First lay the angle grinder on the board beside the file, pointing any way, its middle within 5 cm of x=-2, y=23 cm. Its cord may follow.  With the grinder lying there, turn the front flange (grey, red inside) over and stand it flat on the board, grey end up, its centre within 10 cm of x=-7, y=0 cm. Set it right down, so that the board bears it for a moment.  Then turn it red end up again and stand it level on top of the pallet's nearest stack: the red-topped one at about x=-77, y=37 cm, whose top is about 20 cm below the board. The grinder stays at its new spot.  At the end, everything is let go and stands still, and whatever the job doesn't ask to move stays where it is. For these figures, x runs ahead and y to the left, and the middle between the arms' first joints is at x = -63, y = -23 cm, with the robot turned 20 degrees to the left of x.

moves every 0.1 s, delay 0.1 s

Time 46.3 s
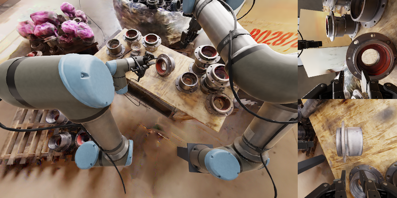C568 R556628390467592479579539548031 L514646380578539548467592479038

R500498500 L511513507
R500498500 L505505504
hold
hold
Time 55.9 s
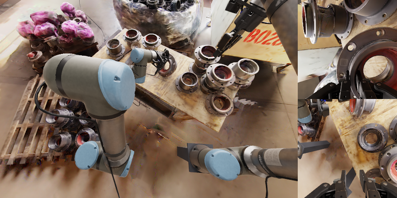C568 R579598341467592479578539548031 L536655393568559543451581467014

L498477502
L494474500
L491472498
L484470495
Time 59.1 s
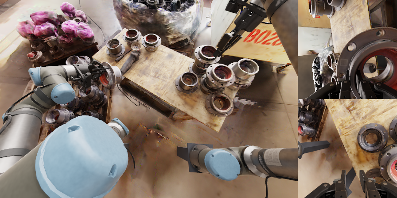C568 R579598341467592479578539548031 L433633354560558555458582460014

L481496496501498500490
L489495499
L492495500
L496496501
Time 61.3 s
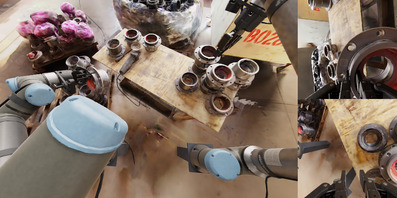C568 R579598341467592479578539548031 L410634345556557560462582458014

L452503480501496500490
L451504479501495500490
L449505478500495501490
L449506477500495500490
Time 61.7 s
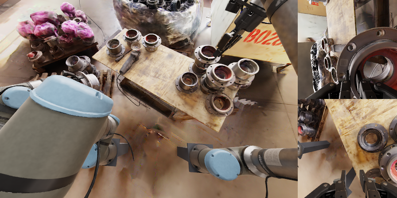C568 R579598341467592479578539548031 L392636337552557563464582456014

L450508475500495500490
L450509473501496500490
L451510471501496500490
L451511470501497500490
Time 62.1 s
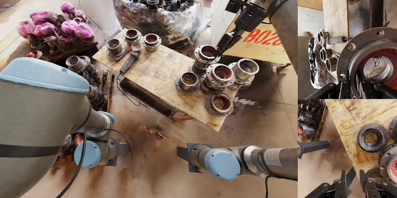C568 R579598341467592479578539548031 L375640328549557566466582454014

L454513469500496500490
L455515468
L458517466500497500490
L458518465
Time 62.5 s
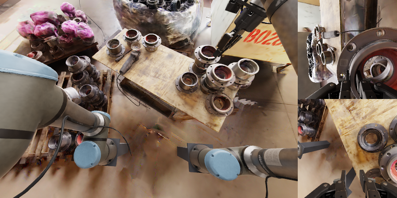C568 R579598341467592479578539548031 L358645316547557568467582453014

L462519464
L463520464
L468521464
L469521464
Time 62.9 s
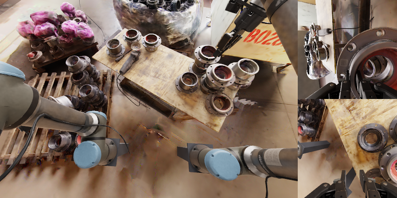C568 R579598341467592479578539548031 L347652305546557568468582453014

L471522463
L471522463
L473523463
L473523464
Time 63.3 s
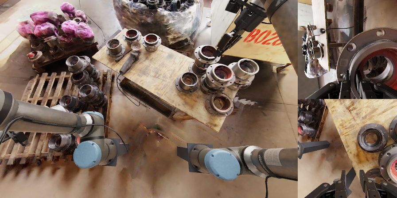C568 R579598341467592479578539548031 L335662290546557568468582453014

L474523464
L475523464
L476522464
L477522464
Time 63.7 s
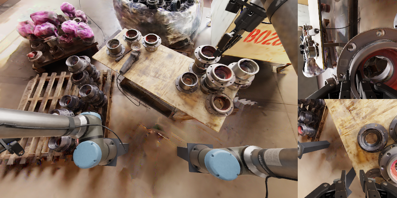C568 R579598341467592479578539548031 L326670277546557568468582453014

L478520468
L481518471
L486514479
L489510483
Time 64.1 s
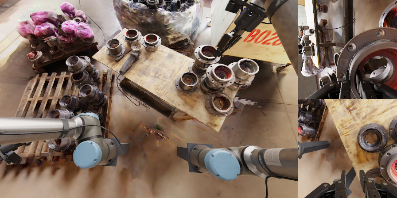C568 R579598341467592479578539548031 L319677267546557568468582453014

L494506491
L496503493
L499500498
L499499498
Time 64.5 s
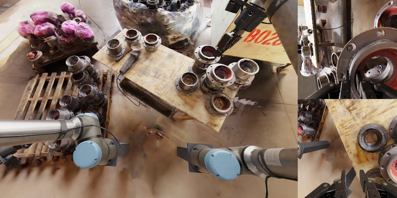C568 R579598341467592479578539548031 L317679264546557568468582453014

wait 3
L502500499500499499490
L504501499
L509503497
L512503495
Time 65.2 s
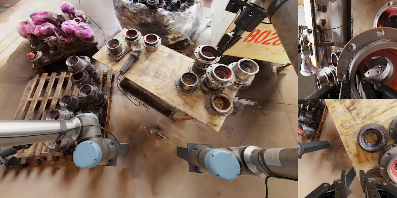C568 R579598341467592479578539548031 L317680263545557568468582452014

L512503494
L511503495
L512504495
L515505494
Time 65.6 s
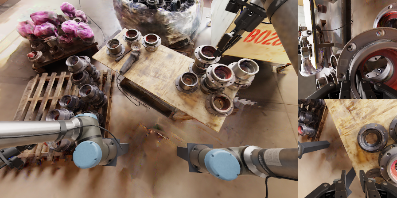C568 R579598341467592479578539548031 L322682261545557568468582452014

L515505494
L515504494
L515504494
L515504494
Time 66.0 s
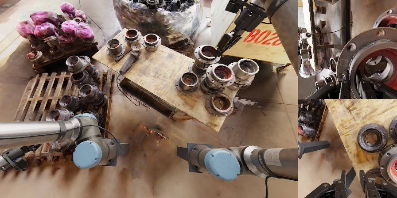C568 R579598341467592479578539548031 L327684259545557568468582452014

L515505494
L510503495
L510503495
L511504495499500500490
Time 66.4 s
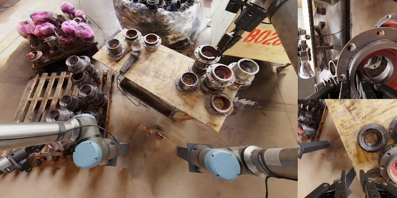C568 R579598341467592479578539548031 L330686257545557568468582452014

L516506494
L515505494498500501490
L511503496
L510503496
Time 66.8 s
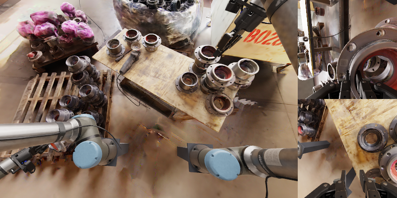C568 R579598341467592479578539548031 L335688255545559567467580450014

L511504496499500500490
L515506494498500501490
L515506494
L510504496
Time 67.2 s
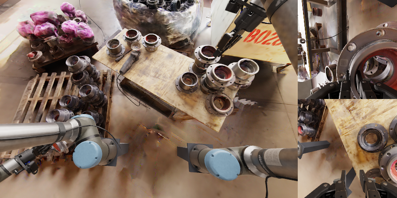C568 R579598341467592479578539548031 L339690254544561566466579449014

L510504496499500500490
L511505496498500501490
L515507494
L513507495498500501490
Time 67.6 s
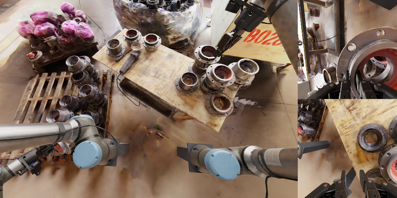C568 R579598341467592479578539548031 L343693252543563564465577447014

L508504497
L507505498
L500500500
L500500500500500500490
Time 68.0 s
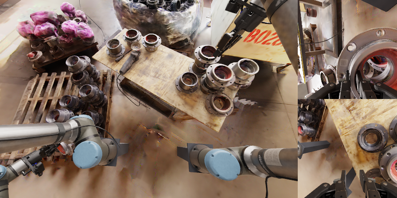C568 R579598341467592479578539548031 L345695251542565563464576446014

L495496502
L494493502
L493488504
L492488503
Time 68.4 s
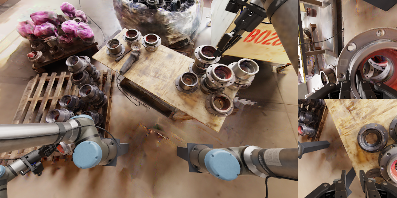C568 R579598341467592479578539548031 L344694251542565563464576446014

L492488503
L493488504
L492487504
L492487504
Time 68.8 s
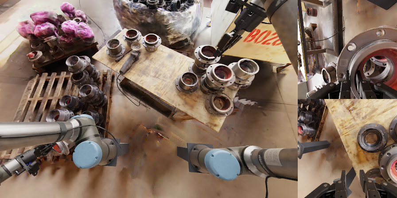C568 R579598341467592479578539548031 L340689253542565563464576446014

L492487503
L492488503
L492488503
L492488504
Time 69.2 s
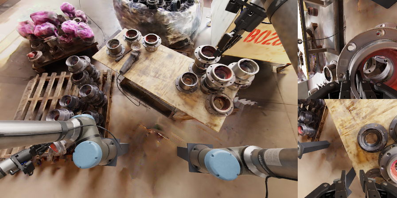C568 R579598341467592479578539548031 L338686254542565563464576446014

L495491502
L498495501
hold
hold
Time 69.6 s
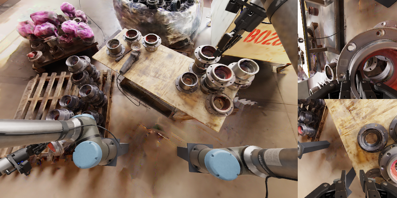C568 R579598341467592479578539548031 L336684254542565563463576446014

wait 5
L501499500
hold
L502501499
L504502499
L506503498
L507504498
L507504497
L507505497
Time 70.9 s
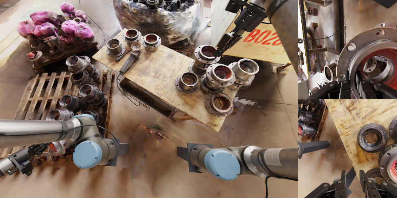C568 R579598341467592479578539548031 L338685254542565563463576446014

L508505497
L508505497
L508505498
L507505498
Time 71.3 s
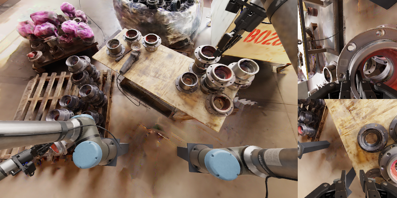C568 R579598341467592479578539548031 L340687252542565563463576446014

L507505498
L508505497
L508506498
L508506498499500499490
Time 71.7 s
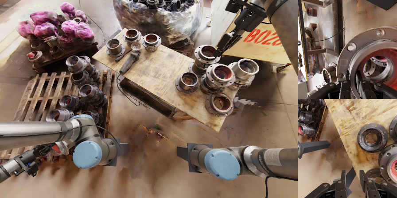C568 R579598341467592479578539548031 L342689252542566563463576446014

L507506498
L507506497
L506505498
L507506498
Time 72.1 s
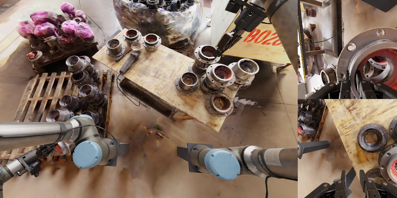C568 R579598341467592479578539548031 L344692251542566562463575445014

L507506499
L507507498
L506507499
L505507498
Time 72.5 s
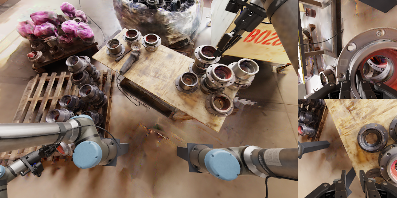C568 R579598341467592479578539548031 L346694250542566562463575445014

L505507499500500500490
L505507499
L505508500
L503508499
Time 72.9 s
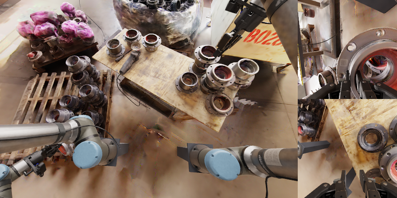C568 R579598341467592479578539548031 L347697249541567562463574444014

L503508500
L503507500
L504507500
L504508500
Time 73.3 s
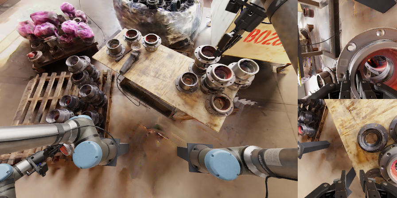C568 R579598341467592479578539548031 L347700249541567562463574444014

L503507500
L503506500
L502504500
L503504500
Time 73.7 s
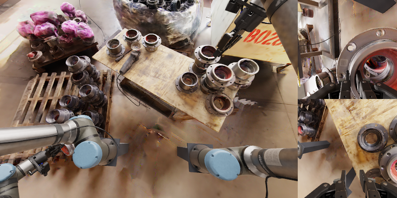C568 R579598341467592479578539548031 L348702249541567562463574444014

L502502501
L502501501
hold
hold
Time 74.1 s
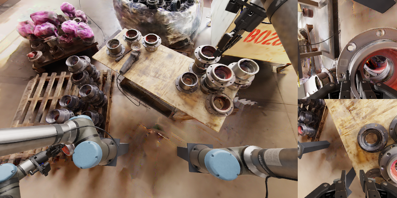C568 R579598341467592479578539548031 L348703249541567562463574444014

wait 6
L502501500
L502502500
L502503501
L503502501
L503502501
L502502501
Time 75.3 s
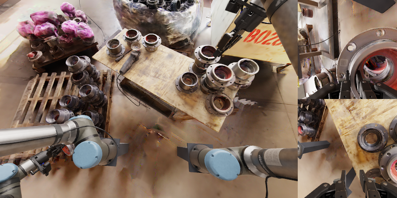C568 R579598341467592479578539548031 L348704249541567562463574444014

L502502501
L502502501
L502501501
L502501501
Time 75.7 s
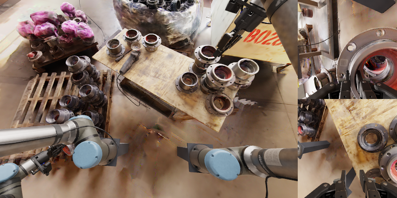C568 R579598341467592479578539548031 L348704249541567562463574444014

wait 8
L502501501
L502501501
L502501501
L502500501
L502500501
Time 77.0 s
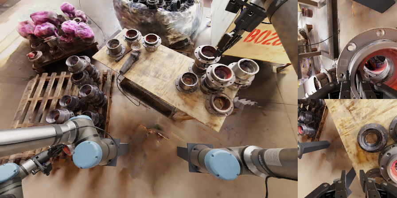C568 R579598341467592479578539548031 L348705249541567562463574444014

L502500501
L502500501
L502500501
L502500501
L502500501
L502499501
L502500501
L502500501
L502501501
L502501501
L502500501
L502500501
L502500501
L502500501
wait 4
L502500501499500500490
L503500502
L504501503498500501490
L504501503498500501490
L504501504497500501490
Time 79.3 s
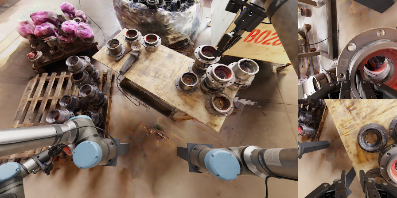C568 R579598341467592479578539548031 L349705250540569561462573443014

L504501504497500501490
L504501505496501502490
L505502505496501502490
L505502506495500502490
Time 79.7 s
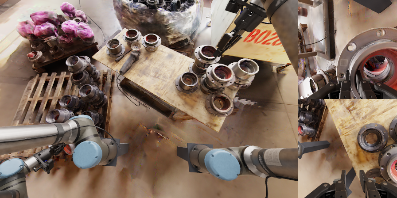C568 R579598341467592479578539548031 L350706251539572558460570440014

L505502506495500503490
L506502507494500503490
L507503507494500504490
L507503508493500504490
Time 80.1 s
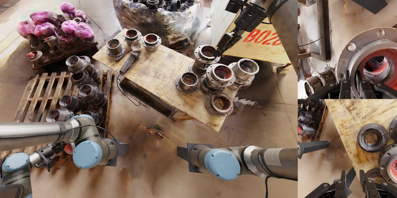C568 R579598341467592479578539548031 L351707254535578552457563435014

L508504509493500505490
L508505510492500505490
L508505511491500505490
L508506511491500505490
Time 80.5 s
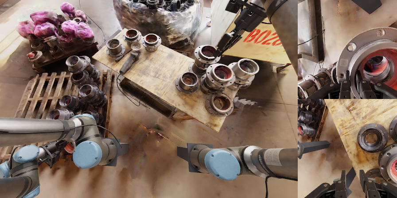C568 R579598341467592479578539548031 L354708257529585544453553429014

L508506510491500505490
L507507509491500506490
L507507509491500506490
L507507509491500506490
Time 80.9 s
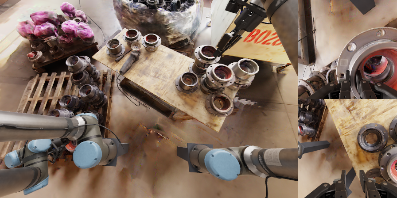C568 R579598341467592479578539548031 L356711261523591534450541424014

L507508509491500505490
L506508509491500505490
L506509509491500506490
L506509508491500506490
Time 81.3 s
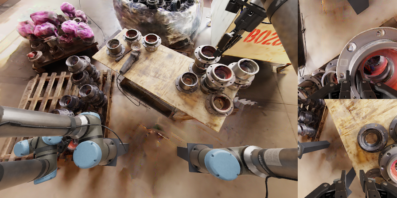C568 R579598341467592479578539548031 L358713264516596523447528420014

L506509508491501505490
L505508506492500504490
L505508505493500504490
L504507504494500504490
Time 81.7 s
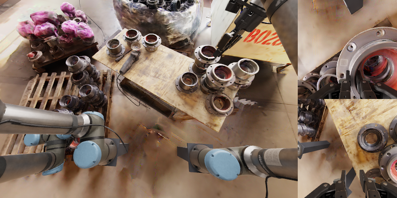C568 R579598341467592479578539548031 L360716267509599514446517418014

L503506504495500503490
L502505502496500502490
L502504502497500502490
L502503501497500502490
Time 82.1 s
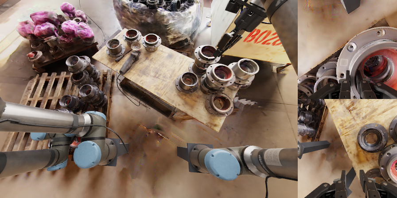C568 R579598341467592479578539548031 L361718268506599509445511417014

L501503500
hold
hold
hold
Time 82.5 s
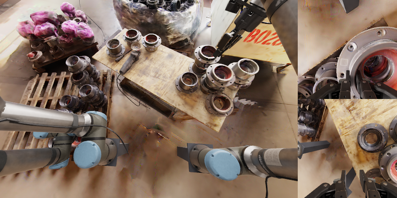C568 R579598341467592479578539548031 L361719269505600507445509417014

hold
L500500499499500500514
L500501499500500500510
L500501500500500500520
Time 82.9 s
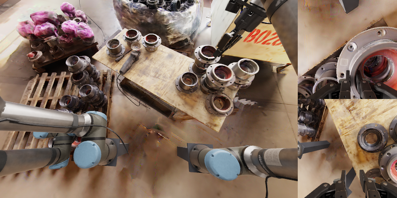C568 R579598341467592479578539548031 L361719268505600506445508417023

L500501500500500500511
L501499501500500499511
L501497500
L499489500
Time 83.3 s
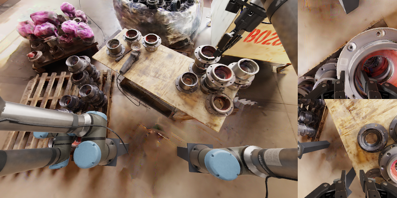C568 R579598341467592479578539548031 L362719268506600507445509417037

L499481500
L499473500
L499470500
L498461500
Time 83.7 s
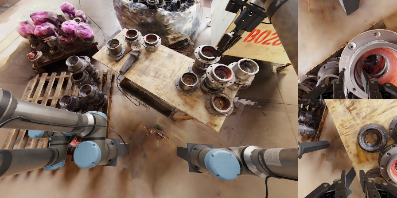C568 R579598341467592479578539548031 L362710268506600507445509417037

L498453500
L498447500
L499447500
L498456500
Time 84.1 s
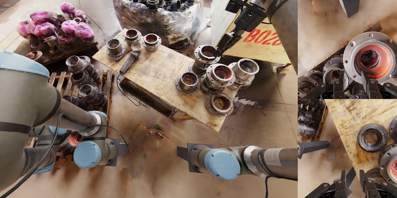C568 R579598341467592479578539548031 L362695268506600507445509417037

L498464500
L499482501
L499492501
hold
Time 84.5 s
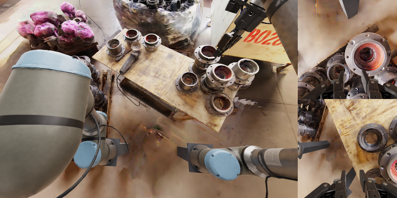C568 R579598341467592479578539548031 L362684268506600507445509417037

hold
hold
hold
hold
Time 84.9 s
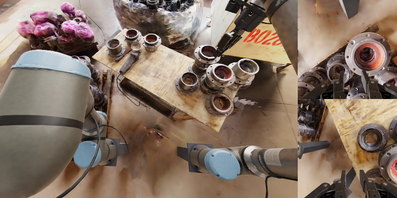C568 R579598341467592479578539548031 L362684268505600507445509417037

hold
hold
hold
hold
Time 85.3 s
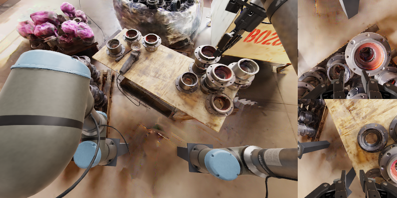C568 R579598341467592479578539548031 L361684269505600507445509417037

hold
hold
hold
hold
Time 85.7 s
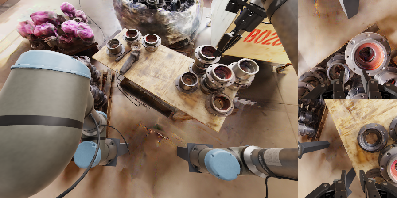C568 R579598341467592479578539548031 L361684269505600507445509417037

done
